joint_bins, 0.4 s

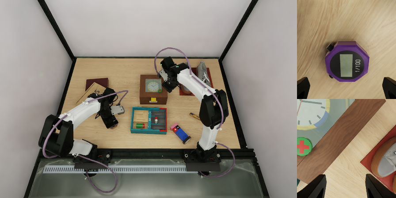R joints 27 107 92 -59 10 -18, 385 -141 151, 33 -3 -94, 65 -71 25, 47. L joints -22 80 46 -55 2 36, 199 219 67, 2 -3 -100, -86 -51 0, 89. Camera -179 -1 961, 50 -1 -86, 0 -100 1

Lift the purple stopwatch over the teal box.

128 128 130 127 128 129 132 128 129 127 129 128 128 247
